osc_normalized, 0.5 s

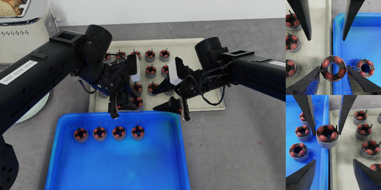R 443 -49 65, 4 83 -56, 100 -5 -1, 50. L 435 13 76, -3 -58 -82, -100 2 2, 35. Camera 74 14 604, 58 -4 -81, -7 -100 0

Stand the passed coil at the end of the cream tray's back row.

[-0.030, 0.037, 0.006, -0.010, -0.003, 0.017, -0.13, 0.032, 0.025, 0.002, -0.002, 0.006, 0.001, 0.54]
